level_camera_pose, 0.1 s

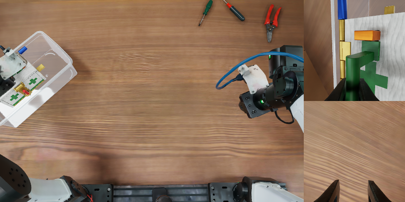R 278 640 195, -7 98 16, 92 1 39, 30. L -459 644 301, -24 78 58, 59 59 -55, 12. Camera 786, 0 95 31, 100 0 0
R570660299493598516592501539030 L385661325476578558559559445012

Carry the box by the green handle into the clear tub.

L387666323478580556560556444000
